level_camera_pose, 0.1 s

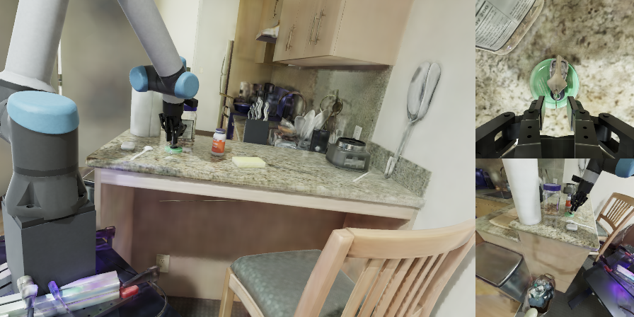R -211 288 1085, -1 97 24, 79 16 -60, 26. Camera 346, 4 29 96, 99 -15 0
R447572521499597524579516440026

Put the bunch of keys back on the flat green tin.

R447570521499597524579516440034
